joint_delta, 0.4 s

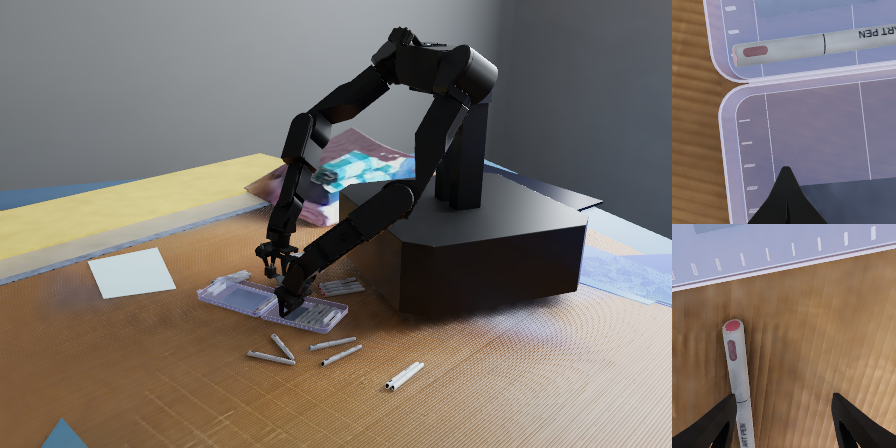R joints -50 16 111 -50 -83 -12 34, 434 -136 34, 13 5 -99, 56 -82 4, 59. L joints 33 -4 -33 25 -4 -29 -21, 483 96 15, 30 -30 -90, -79 -61 -6, 0. Camera 908 1682 881, -32 -88 -34, -94 35 0

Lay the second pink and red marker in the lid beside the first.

R551618485330551432312501 L500502500494501500489500
